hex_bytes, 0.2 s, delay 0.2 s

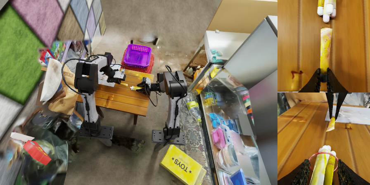R 16 934 523, -97 25 8, 8 1 100, 41. L -122 919 559, 45 89 -11, -22 -1 -98, 11. Camera 949, 2 89 46, 100 -2 0

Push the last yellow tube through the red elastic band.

800800800800800800A3F8307FB7FD70D7F8769FFF
